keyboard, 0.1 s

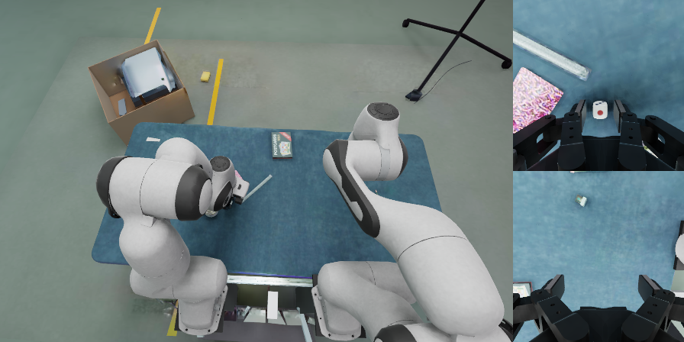R 284 811 408, 2 100 -1, -1 -1 -100, 85. L -134 1098 436, 0 100 -1, -33 -1 -95, 33. Camera 1122, -2 88 47, 100 2 0

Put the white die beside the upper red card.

L> z9
